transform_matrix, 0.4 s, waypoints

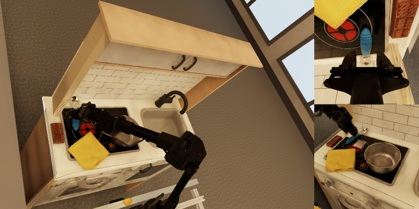R 373 136 50, 49 -9 -87, 18 98 0, 39. Camera 1 500 790, 37 -65 -67, -32 -76 56
matrix: -0.850 0.184 0.493 0.373 0.158 0.983 -0.094 0.136 -0.502 -0.002 -0.865 0.050; gripper: 0.039

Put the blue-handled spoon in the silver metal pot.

matrix: -0.856 0.164 0.491 0.384 0.139 0.986 -0.087 0.134 -0.498 -0.006 -0.867 0.022; gripper: 0.000
